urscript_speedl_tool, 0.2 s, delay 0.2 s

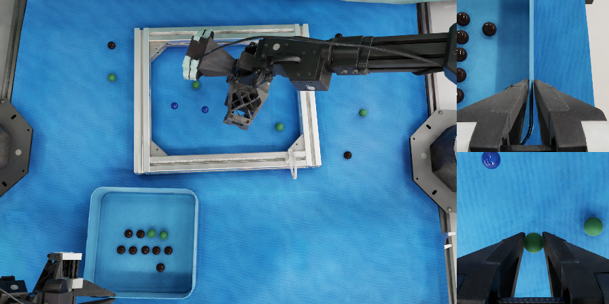R 44 755 273, -16 99 4, 28 0 96, 14. L -184 730 -96, 73 68 -1, -2 0 -100, 3. Camera 791, 3 98 21, 100 -3 0

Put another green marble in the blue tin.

speedl(in_tool([0.005, -0.013, -0.009, 0.00, 0.00, 0.00]), a=5) # right
rq_move(255) # right
speedl(in_tool([0.000, 0.000, 0.000, 0.00, 0.00, 0.00]), a=5) # left
rq_move(255) # left
